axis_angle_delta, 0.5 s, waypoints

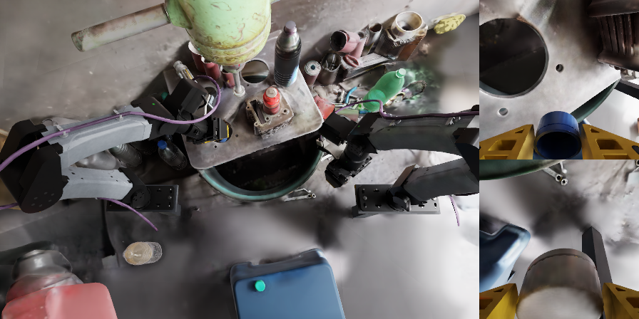R 75 -229 -17, -19 3 -98, 62 -77 -14, 56. L 172 125 69, 9 -50 -86, 0 -86 50, 29. Camera -126 -9 812, 29 10 -95, 2 -100 -9

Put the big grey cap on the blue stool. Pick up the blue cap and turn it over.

right position: -5.0 6.2 1.9; rotation: 0.68 0.41 0.61 4.7; gripper: 4.5
left position: -2.4 -3.7 2.5; rotation: -0.99 -0.11 -0.08 12.5; gripper: 1.8
